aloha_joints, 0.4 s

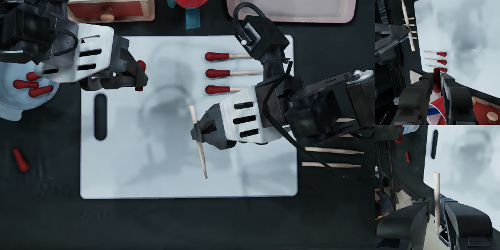R joints 15 -6 34 -18 18 111, -102 -36 153, -11 68 -73, 13 -71 -69, 5. L joints -1 -10 36 -5 20 -80, -30 51 161, -6 -69 -72, 8 72 -69, 8. Camera -129 -5 714, 7 -2 -100, -2 -100 2
[-0.017, -0.177, 0.625, -0.096, 0.354, -1.404, 0.12, 0.270, -0.107, 0.587, -0.322, 0.319, 1.935, 0.08]

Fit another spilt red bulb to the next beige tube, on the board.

[0.012, -0.055, 0.513, -0.106, 0.321, -1.506, 0.00, 0.222, -0.049, 0.514, -0.327, 0.309, 1.951, 0.00]
